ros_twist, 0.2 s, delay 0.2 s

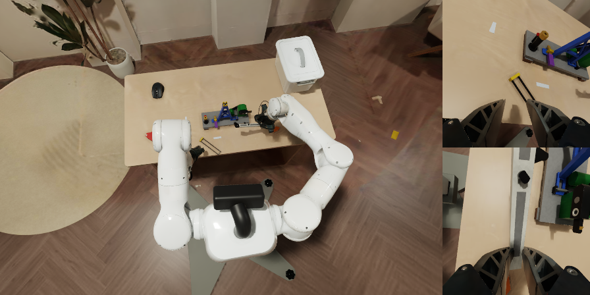R 501 -182 107, 11 22 -97, 97 19 15, 17. L 386 162 92, 63 -25 -73, 16 -88 44, 26. Camera -32 48 1280, 33 -1 -94, -5 -100 0

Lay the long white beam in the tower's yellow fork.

right_twist: {linear: {x: -0.036, y: 0.122, z: 0.052}, angular: {x: 0.47, y: -0.04, z: 0.15}}
right_gripper: {position: 0.000}
left_twist: {linear: {x: -0.021, y: -0.058, z: 0.014}, angular: {x: -0.41, y: 0.32, z: 0.16}}
left_gripper: {position: 0.027}
